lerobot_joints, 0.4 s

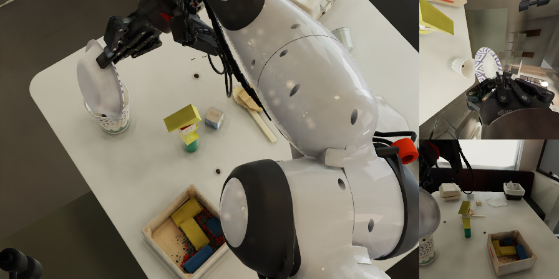R joints -11 45 28 -76 34 95 -30, 603 297 256, -44 71 -54, -30 45 84, 9. Camera 119 95 1125, 37 2 -93, 5 -100 0
{"j1.pos": -10.9, "j2.pos": 45.4, "j3.pos": 27.9, "j4.pos": -76.2, "j5.pos": 33.6, "j6.pos": 94.9, "j7.pos": -30.3, "grip.pos": 11}

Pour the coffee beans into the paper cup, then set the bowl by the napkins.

{"j1.pos": -12.5, "j2.pos": 51.1, "j3.pos": 28.7, "j4.pos": -70.7, "j5.pos": 36.0, "j6.pos": 91.0, "j7.pos": -30.8, "grip.pos": 10}
